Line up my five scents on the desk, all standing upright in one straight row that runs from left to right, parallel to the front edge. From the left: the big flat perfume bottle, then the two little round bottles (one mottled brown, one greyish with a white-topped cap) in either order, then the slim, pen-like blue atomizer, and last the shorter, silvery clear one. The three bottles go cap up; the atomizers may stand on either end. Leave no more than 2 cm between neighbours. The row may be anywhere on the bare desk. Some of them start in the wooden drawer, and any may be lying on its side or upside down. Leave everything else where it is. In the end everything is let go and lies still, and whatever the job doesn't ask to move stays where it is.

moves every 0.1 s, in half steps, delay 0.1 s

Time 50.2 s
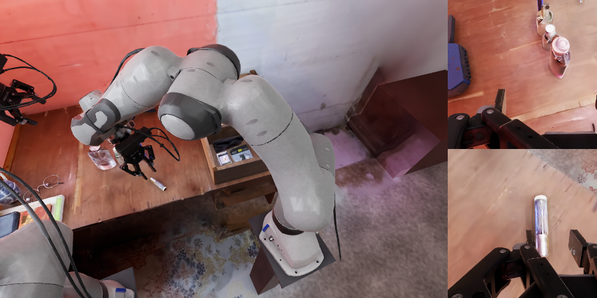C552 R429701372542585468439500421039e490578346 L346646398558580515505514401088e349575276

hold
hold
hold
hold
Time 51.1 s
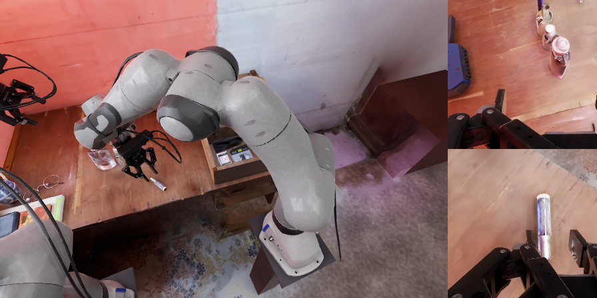C552 R431706372543585468440500420039e489580346 L346646398558580515505514401088e349575276

R505528494
R503518497
R501512499
R500508497
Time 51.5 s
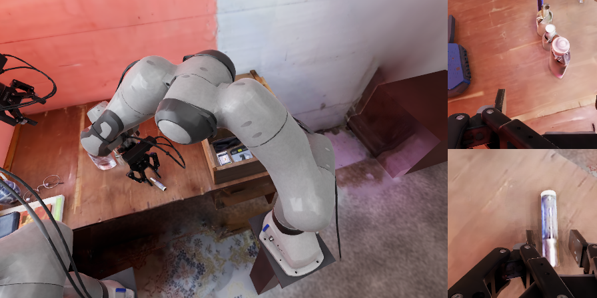C552 R432712371543585468440500420039e488582346 L346646398558580515505514401088e349575276

R499504499500500500461
R500502500500500500461
R500502500500500500463
R500502500500500500473
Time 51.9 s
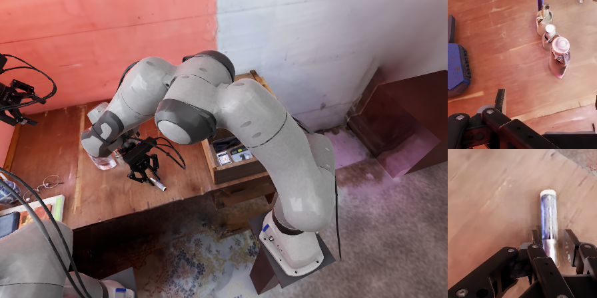C552 R432713371543585468440500420023e488582346 L346646398558580515505514401088e349575276

R500502500500500500481
R500502500500500500486
R499502501500498500486
R499468504499498501486
R500434508500498503490
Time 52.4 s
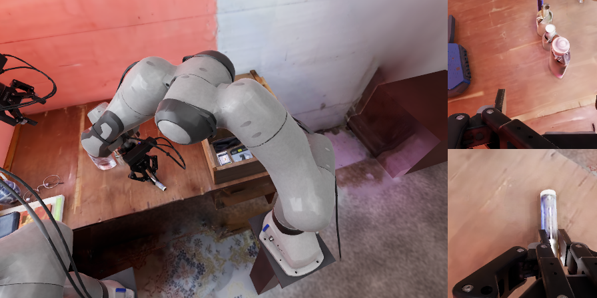C552 R432712371543585468440500420014e489581346 L346646398558580515505514401088e349575276

R502428521503486527490
R503452530507474552490
R511482532509472562490
R511484532507472558490
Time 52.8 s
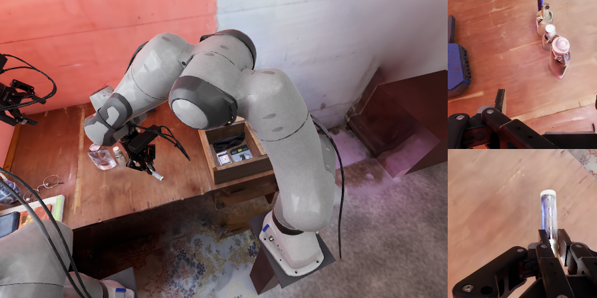C552 R430701376524594476452489413014e499568345 L346646398558580515505514401088e349575276

R500476538507472558490
R502474537506472559490
R504476534504470561490
R501478528502474554490
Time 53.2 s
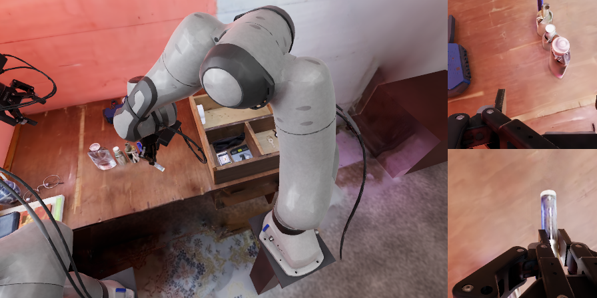C552 R431696385487597482480479404014e513558345 L346646398558580515505514401088e349575276

R497484521503484538490
R497488519504484534490
R495490512504486528490
R497490519502486534490
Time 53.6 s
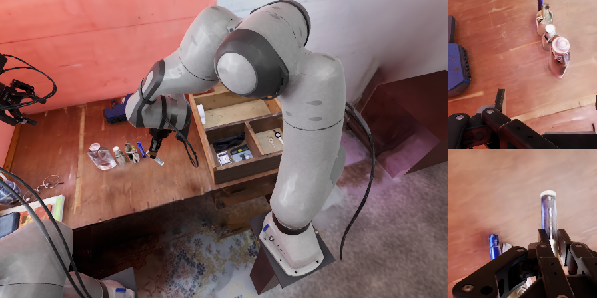C552 R430693390463591481499479402014e519556348 L346646398558580515505514401088e349575276

R498490517504486528490
R490494523503484535490
R487500518504486528490
R482502532503482541490
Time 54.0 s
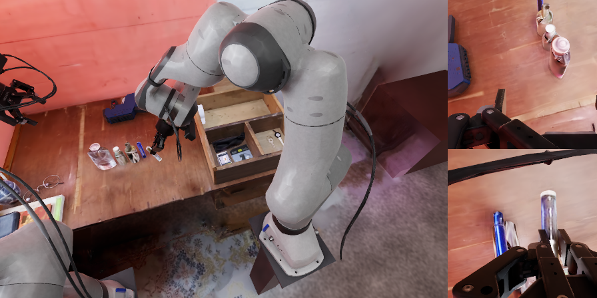C552 R429692394444580477516483403014e521557354 L346646398558580515505514401088e349575276

R476506541507474552490
R466508553506470565490
R466532555504478547490
R458542543503488527490
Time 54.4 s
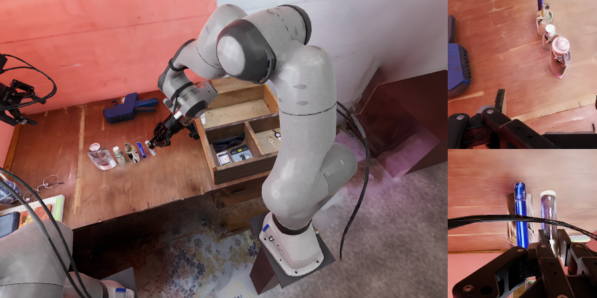C552 R425694402425558469535495407014e521563365 L346646398558580515505514401088e349575276

R467522516505494507490
R487500502
R506492500
R506496500
